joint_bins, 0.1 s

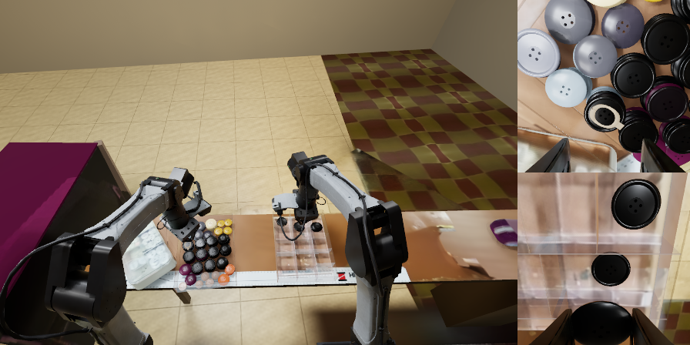R joints 16 118 99 -71 -1 -74, 376 -163 88, -1 0 -100, 100 1 -1, 35. L joints -12 102 77 -63 1 28, 323 206 90, 4 -2 -100, -65 -76 -1, 42. Camera -53 -2 815, 65 -3 -76, -3 -100 1

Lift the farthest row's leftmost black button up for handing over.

128 128 128 128 128 128 83 128 128 128 128 128 128 108
